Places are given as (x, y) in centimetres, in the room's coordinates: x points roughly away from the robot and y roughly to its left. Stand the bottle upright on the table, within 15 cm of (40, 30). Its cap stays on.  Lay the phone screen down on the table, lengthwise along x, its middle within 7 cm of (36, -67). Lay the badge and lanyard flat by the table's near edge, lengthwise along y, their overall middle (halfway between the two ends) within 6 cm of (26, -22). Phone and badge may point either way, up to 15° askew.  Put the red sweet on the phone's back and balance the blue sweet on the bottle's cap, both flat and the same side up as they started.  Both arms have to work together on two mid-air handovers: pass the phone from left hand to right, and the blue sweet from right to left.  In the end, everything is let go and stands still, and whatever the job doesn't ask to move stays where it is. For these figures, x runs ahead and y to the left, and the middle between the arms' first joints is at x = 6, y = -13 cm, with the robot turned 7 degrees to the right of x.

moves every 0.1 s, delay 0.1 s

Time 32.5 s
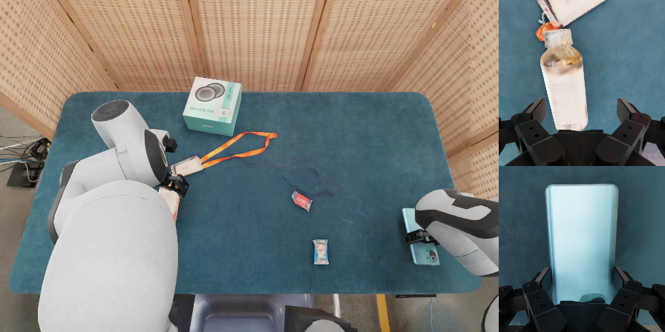C568 R625703273496600494600504499072e568554227 L440689304506597478599491486085e467560224

R504504503505498497490 L486507502491494509500
R499500505505500498490 L491502501494497506500
R498499506505500498490 L494499501496499504500
R498499505505501498490 L495498500497501503500
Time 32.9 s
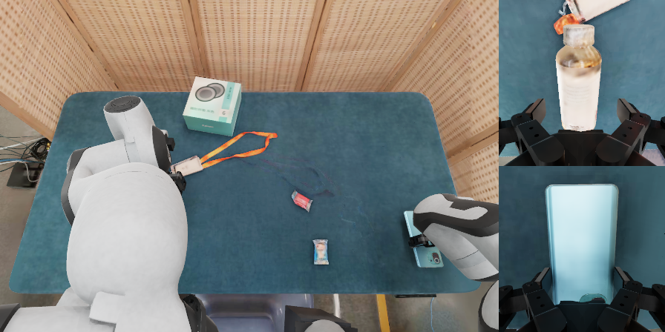C568 R628705272499600496600501503072e569555229 L436692305500596472600498495085e468562230

R497499504504501499490 L496498500497502503500
R497499502503501499490 L496498500497502502500
R497498501 L496498500497502502500
R498498501 L497498501e506504502
